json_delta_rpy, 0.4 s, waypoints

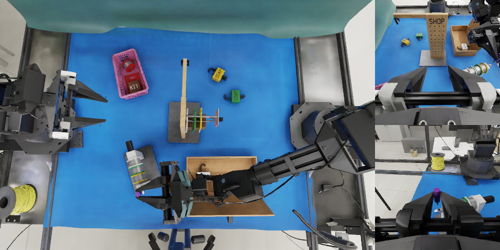R -202 99 173, -11 98 -18, 99 11 0, 11. L 0 196 250, -1 -90 -44, -100 0 0, 42. Camera -132 -15 771, 19 0 -98, 2 -100 1

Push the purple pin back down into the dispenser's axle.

{"right": {"position": {"x": 2.6, "y": 0.2, "z": -10.6}, "rotation": {"roll": -1.4, "pitch": -0.3, "yaw": -0.3}, "grip": 0.00}, "left": {"position": {"x": -0.1, "y": 0.1, "z": -0.4}, "rotation": {"roll": -0.2, "pitch": 0.0, "yaw": 0.1}}}
